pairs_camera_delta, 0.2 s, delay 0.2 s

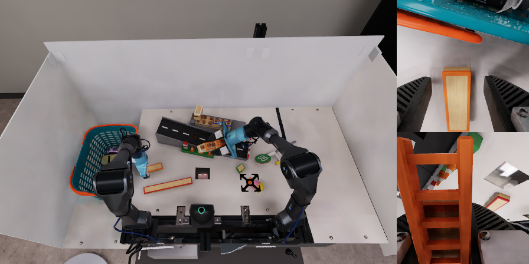R 62 68 1024, -72 36 60, 29 93 -21, 32. L -250 175 1074, 2 56 83, -26 -79 55, 60. Camera 1006, -2 -56 -83

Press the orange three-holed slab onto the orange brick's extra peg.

R: position x=+0 y=+0 z=+0 grip=-32 | L: position x=+0 y=+3 z=+3 rotation rx=-0.6 ry=+0.2 rz=-0.1
